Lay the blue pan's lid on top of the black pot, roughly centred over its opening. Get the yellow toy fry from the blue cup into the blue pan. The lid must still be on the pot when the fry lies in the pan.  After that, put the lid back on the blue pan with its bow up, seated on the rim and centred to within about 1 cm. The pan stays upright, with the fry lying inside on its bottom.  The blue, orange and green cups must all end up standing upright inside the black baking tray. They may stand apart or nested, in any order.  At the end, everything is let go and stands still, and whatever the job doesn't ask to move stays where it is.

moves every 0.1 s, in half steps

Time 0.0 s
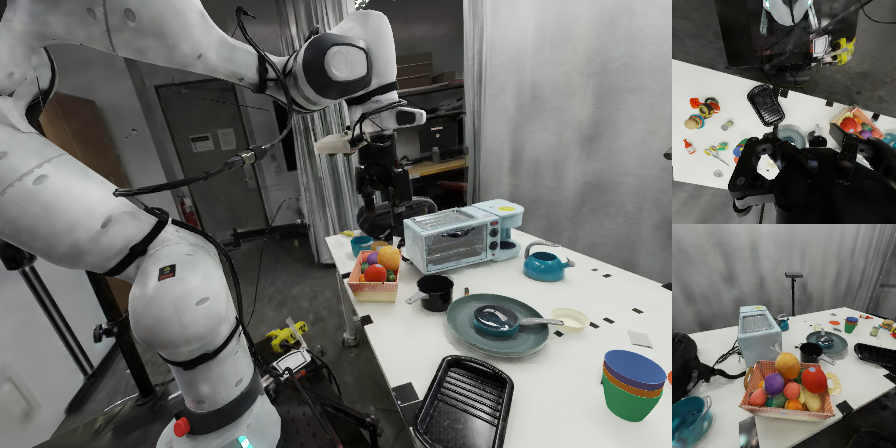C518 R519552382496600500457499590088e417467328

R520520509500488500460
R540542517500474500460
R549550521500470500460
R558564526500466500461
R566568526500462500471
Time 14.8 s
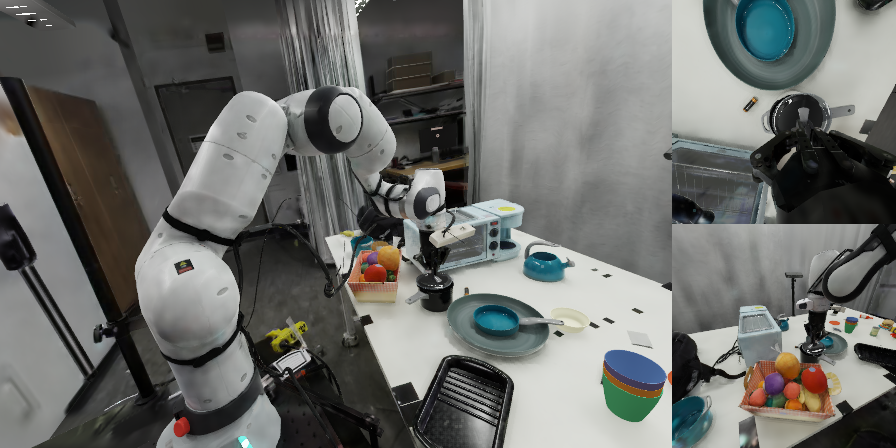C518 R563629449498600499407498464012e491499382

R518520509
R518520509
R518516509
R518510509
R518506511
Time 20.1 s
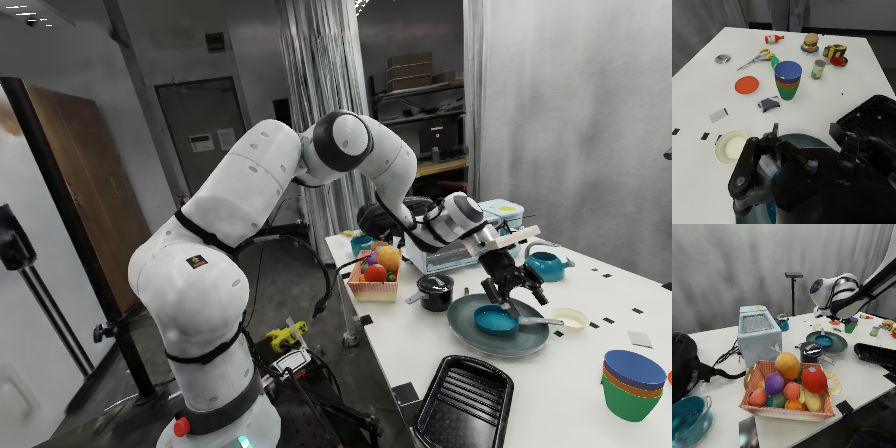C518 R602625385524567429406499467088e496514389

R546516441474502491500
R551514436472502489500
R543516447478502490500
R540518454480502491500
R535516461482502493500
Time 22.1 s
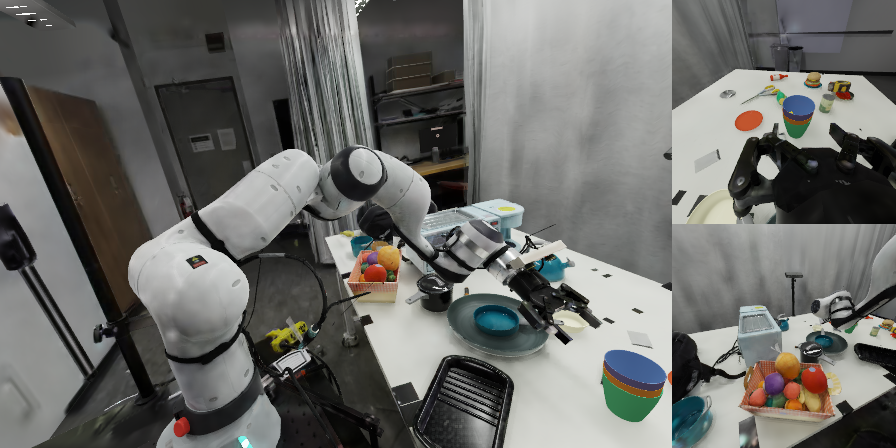C518 R615626364530541414406500467088e501531391

R501514496
R500510500
R499506504
R499502504
R499500504
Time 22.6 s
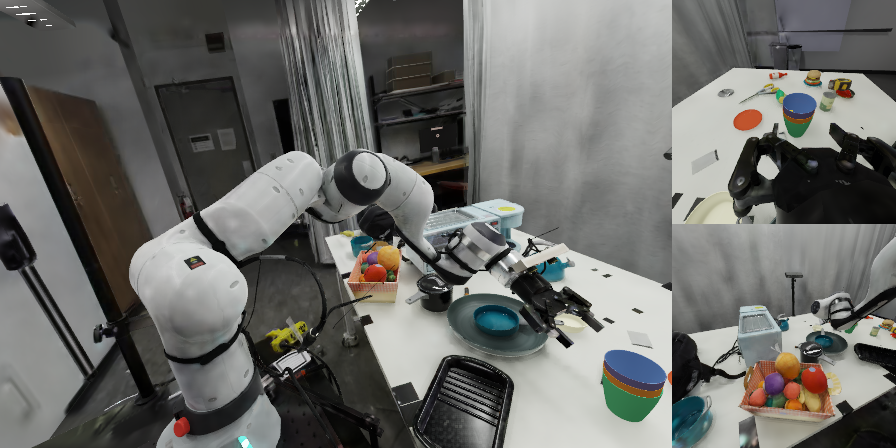C518 R615628364529542414405500468088e502532390

hold
hold
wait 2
R507504470
R516508444
R521512427
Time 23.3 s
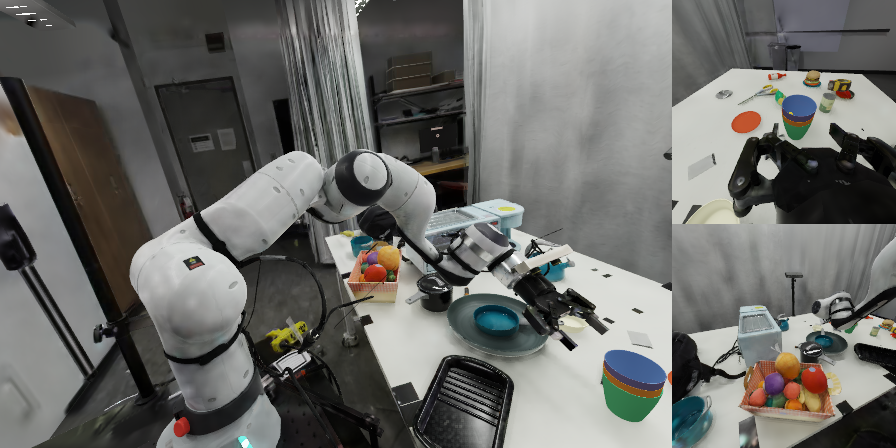C518 R616628361528541413405500469088e503533389

R519514439
R519510448
R517506458
R515502463
R514500465
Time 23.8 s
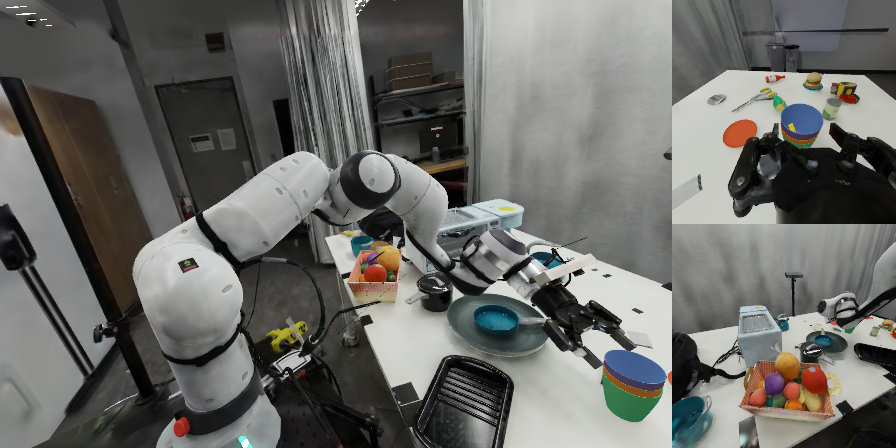C518 R619630351527542413404500471088e506533385

R513500469
R509500474
R510498476
R508498478
R508498478
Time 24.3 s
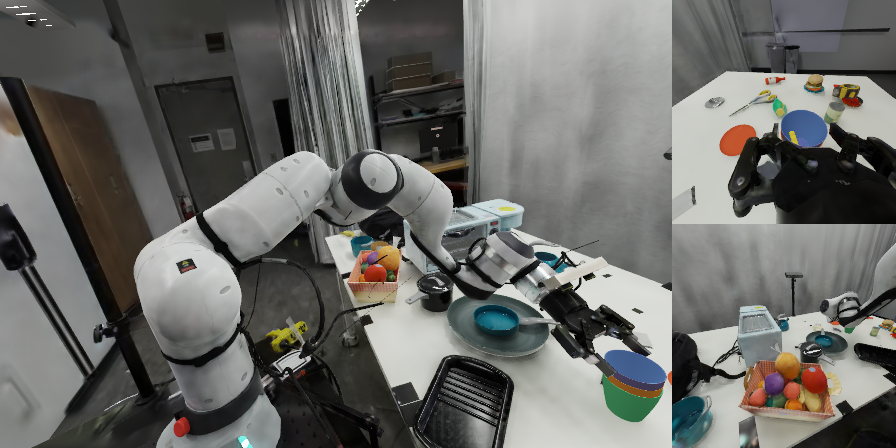C518 R621630346527541413404500471088e507533383

R508498478502494502500
R507500484502494502500
R504498489502494502500
R503498493500494502500
R501498496500494502500
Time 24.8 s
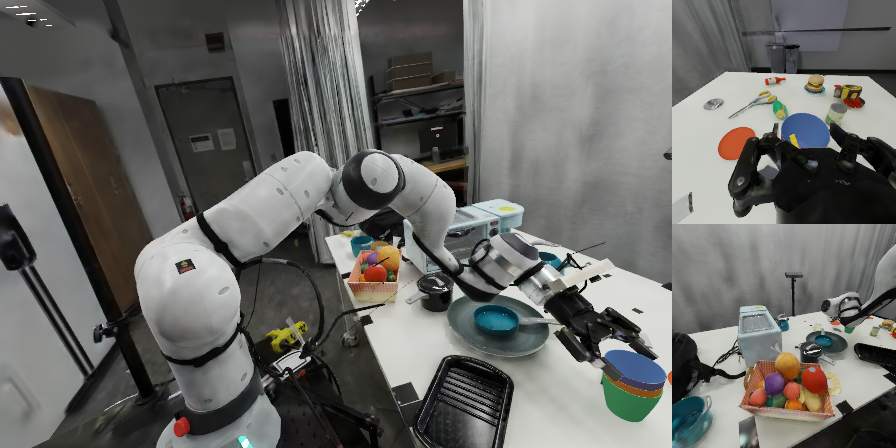C518 R622630344527542413404500471088e508533382

R502498498500494502500
R502498498500494502500
R500496498
R498494498
R496492501
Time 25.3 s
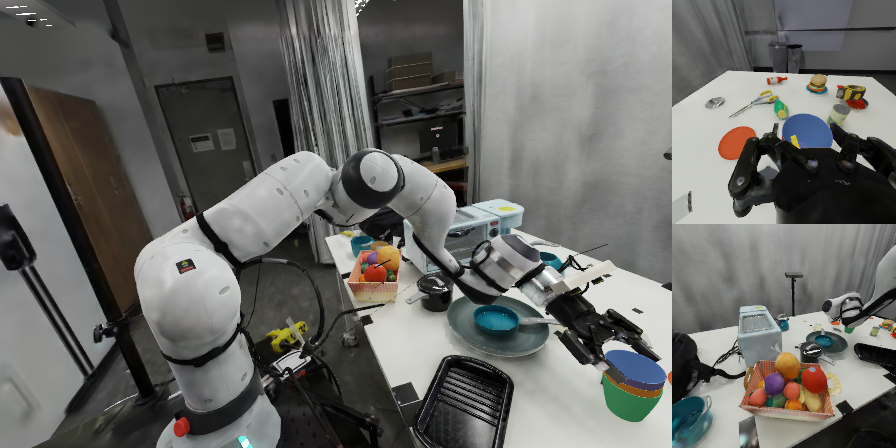C518 R622630344529542414405500468088e507533383

R494494503
R494494503
R496496503
hold
hold
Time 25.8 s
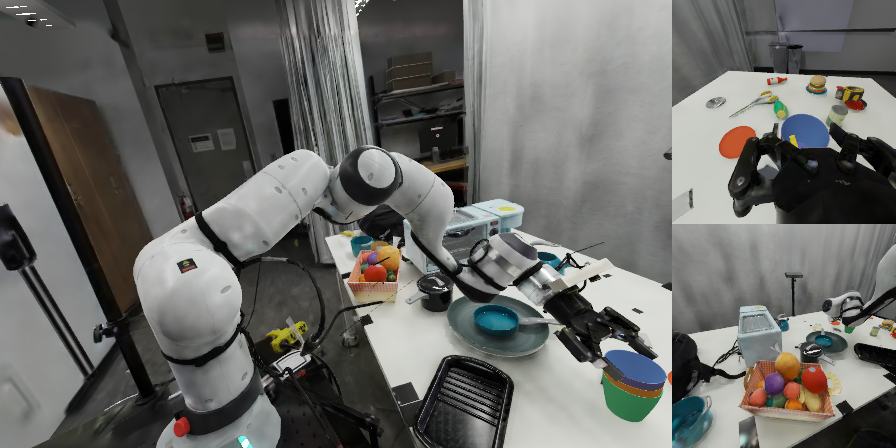C518 R622629344529542414405500468088e507532383

hold
hold
hold
R502502500500500500460
R502502500500500500460
R502502500500500500460
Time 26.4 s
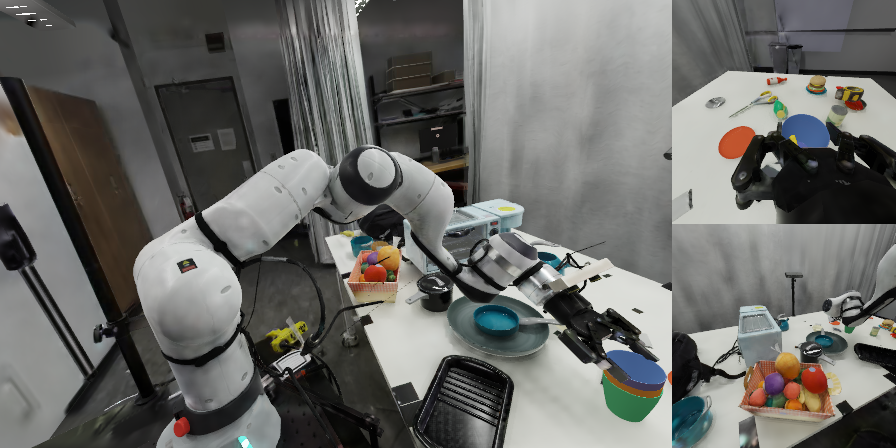C518 R622629344529542414405499468077e507531383

R502502500500500500460
R502502500500500500460
R502502500500500500460
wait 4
R502458500
R502412500
R499372504504502499490
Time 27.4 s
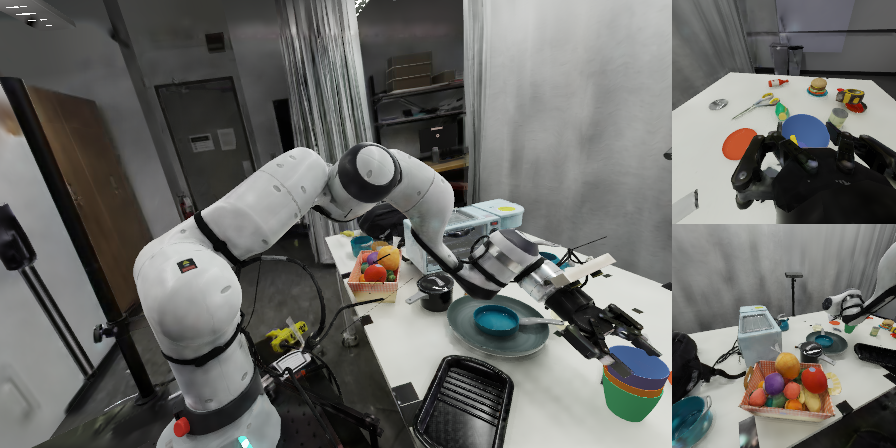C518 R623625344530542414406500467077e506529383

R489346508506504501490
R470382534519512503490
R452428560529518505490
R440482580540524507490
R438516591546526508490
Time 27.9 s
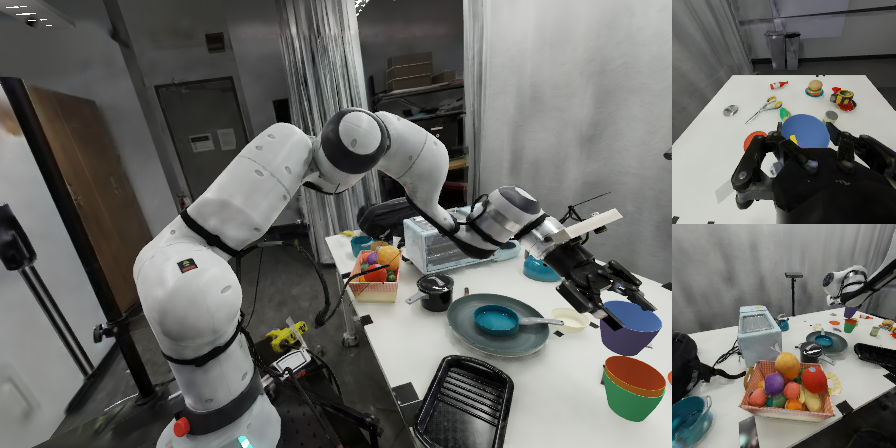C518 R622608353525555420404505473077e503515381

R442532590548526507490
R447534587548528507490
R453530586548528507490
R456528590550530505490
R458526593550530505490
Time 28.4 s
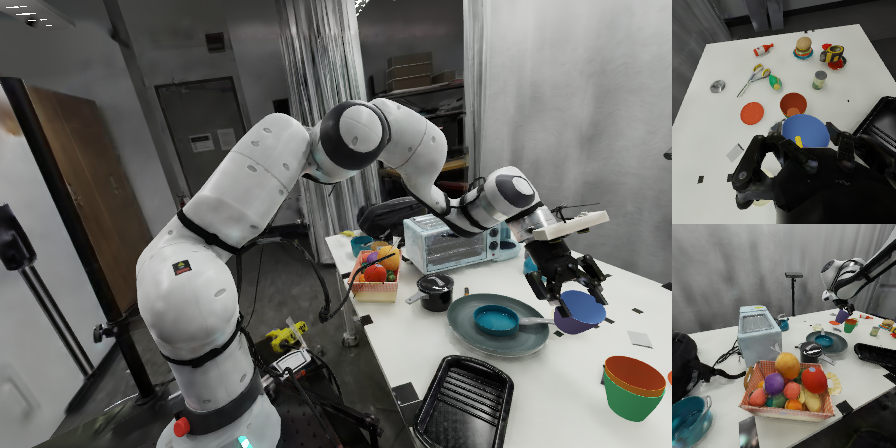C518 R615614370514577438401508488077e503511378

R459526595550530505490
R461526597549530503490
R461528597549530503490
R463530598549530503490
R461530599549528503490
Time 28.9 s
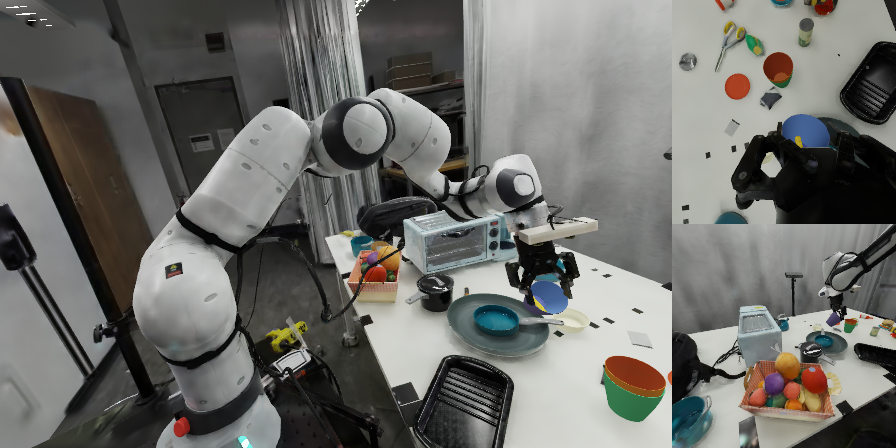C518 R609619387504593462400507506077e504508374

R459532597551528503490
R457532596551528503490
R461522566535522504490
R459524565535522502490
R457528573539522501490
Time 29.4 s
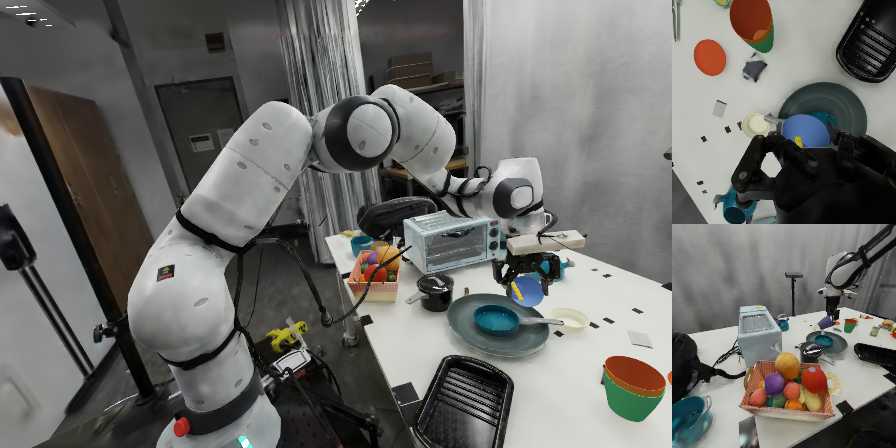C518 R606625402502599488402504519077e505507370

R459524563533518500490
R458528561533516500490
R460530558532516498490
R460530558532514498490
R463522540522510500490
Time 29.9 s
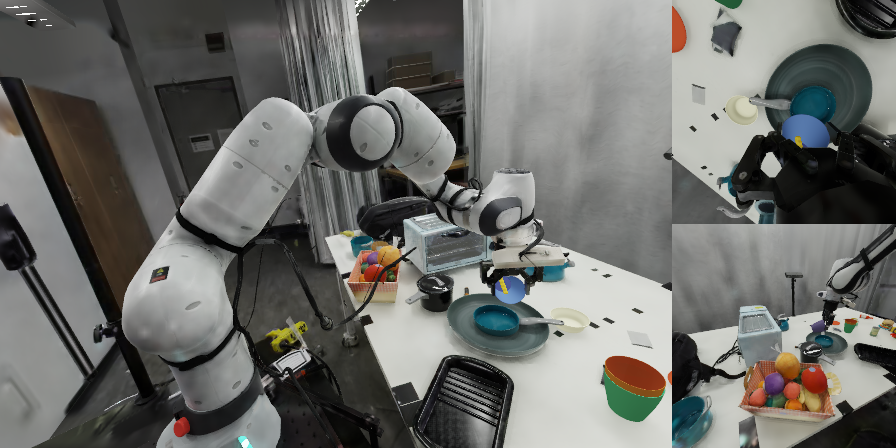C518 R602630414505600508404503527077e505506368

R465518533518508501490
R469514530516506501490
R471514530516506501490
R472514524516504501490
R473514519514504501490
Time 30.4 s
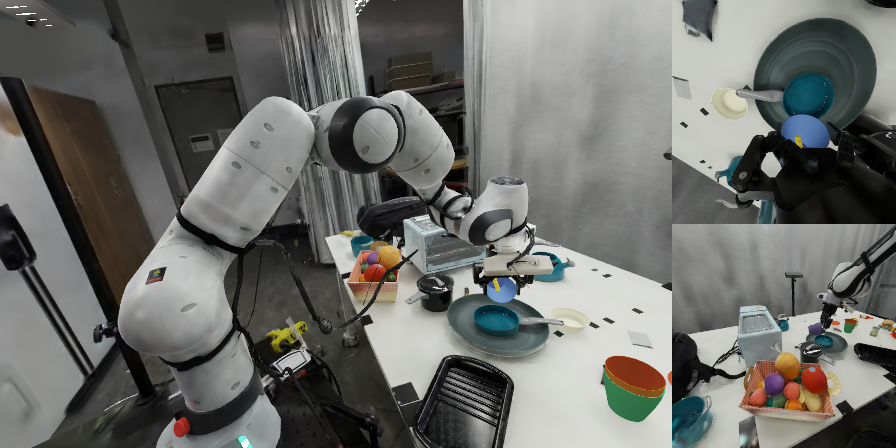C518 R600633420507598517405502530077e506506367

R475514517513504502490
R477514517510504500490
R477514519510504500490
R477514517511504502490
R480512512509502502490
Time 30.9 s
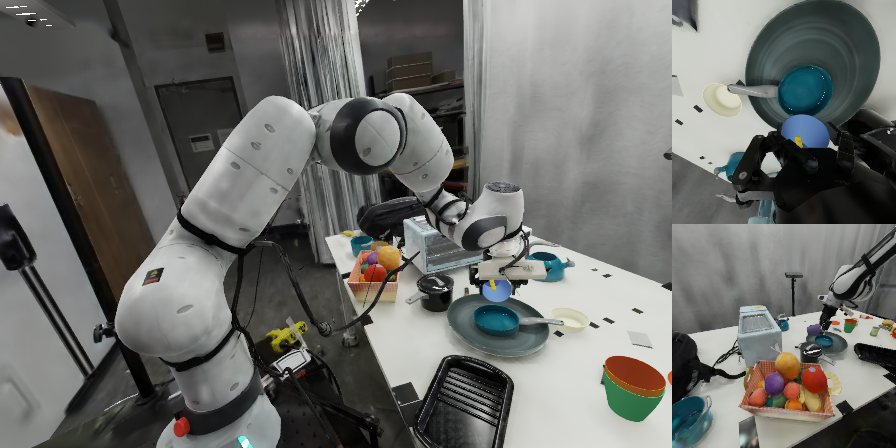C518 R599634423509597522405502531077e506506366

R483510505505502503490
R486510501
R484510501
R484510503
R484510503
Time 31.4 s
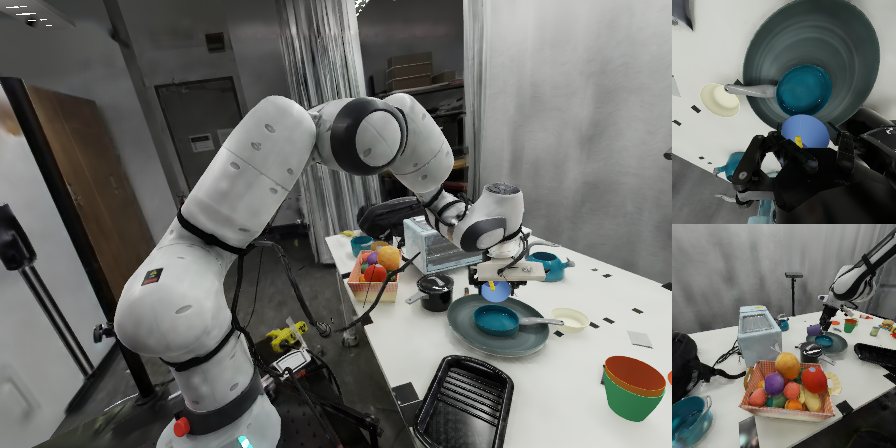C518 R598635423509597523405501532077e506506366

R488508502
R492504501
R496502501
hold
hold
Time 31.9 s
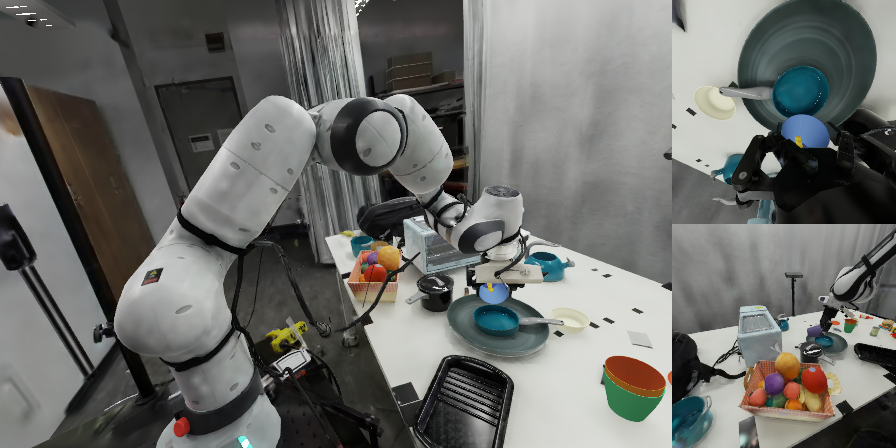C518 R597636423508597524405500532077e506506365

hold
R500504498511500496490
R499510496523500492490
R496518491533500490490
R497522484537500489490
R501524484537500489490
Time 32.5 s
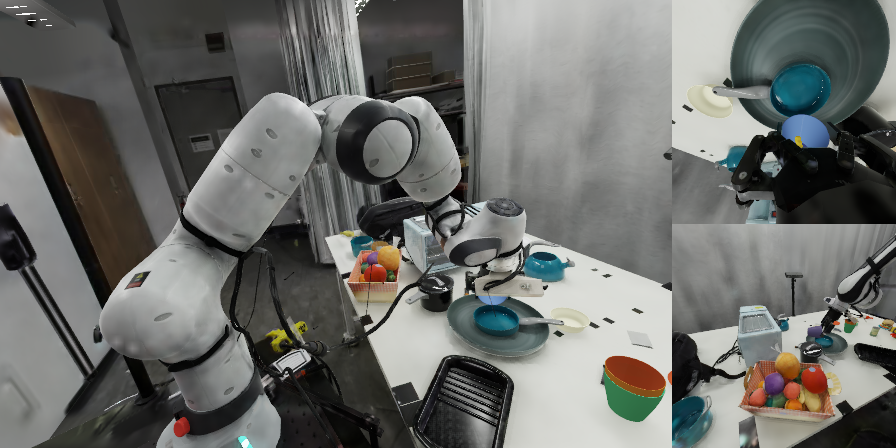C518 R596637423513591539405500532077e509507356

R504526487539500489490
R505520495527500491490
R506516499525500491490
R507512503525500491490
R505508507527500491490
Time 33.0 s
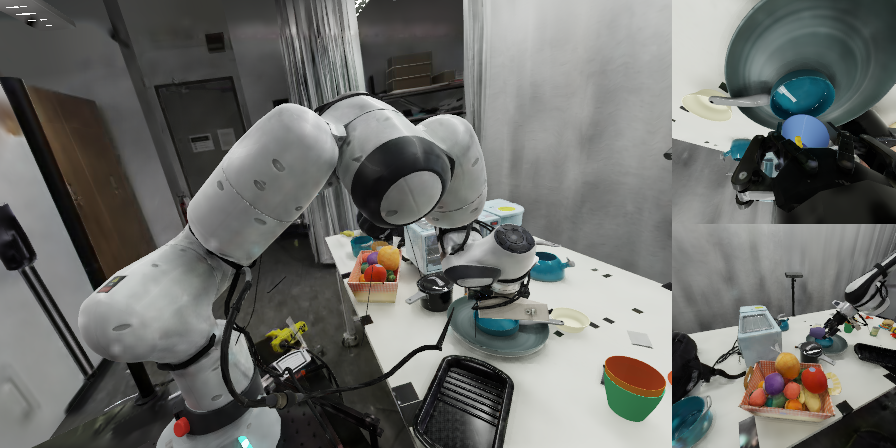C518 R595640421518582554405500531077e514513340

R507510503527502491490
R508510499527502493490
R508512499525502493490
R508510501525502493490
R511510502523502492490
